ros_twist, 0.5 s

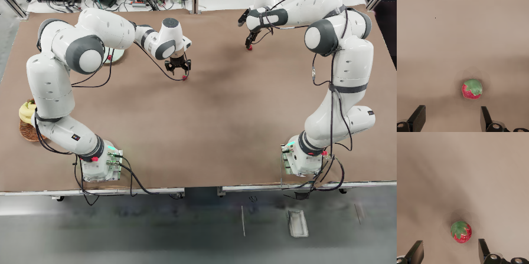R 654 -324 65, 0 0 -100, 82 -58 0, 64. L 444 108 72, -1 -2 -100, 0 -100 2, 64. Camera -312 24 1131, 35 -1 -94, -3 -100 0

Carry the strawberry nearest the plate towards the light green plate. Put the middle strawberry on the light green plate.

right_twist: {linear: {x: 0.013, y: -0.026, z: -0.001}, angular: {x: 0.00, y: 0.01, z: 0.09}}
right_gripper: {position: 0.064}
left_twist: {linear: {x: -0.012, y: -0.029, z: -0.001}, angular: {x: 0.00, y: 0.00, z: 0.00}}
left_gripper: {position: 0.064}
